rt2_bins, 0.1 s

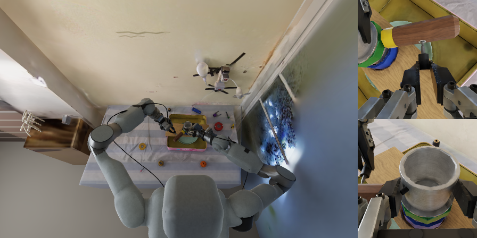R 525 -18 151, 59 61 -53, 72 -70 0, 56. L 490 80 131, -22 -51 -83, -69 68 -24, 12. Camera 36 25 1293, 43 1 -90, 0 -100 -1

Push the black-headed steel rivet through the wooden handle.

0 128 128 128 128 128 128 150 127 127 128 128 128 128 255
